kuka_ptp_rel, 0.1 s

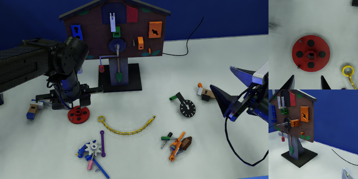R joints -11 94 21 84 -49 8, 367 -242 188, 78 63 8, 63 -78 0, 89. L joints -23 114 91 -51 -8 -27, 411 154 68, 24 2 -97, 9 -100 0, 31. Camera -43 22 618, 68 -6 -73, -9 -100 0

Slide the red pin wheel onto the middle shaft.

L: PTP_REL {A1 0.11, A2 0.86, A3 -0.37, A4 1.42, A5 -0.15, A6 -0.22}
L: GRIP(30.0)
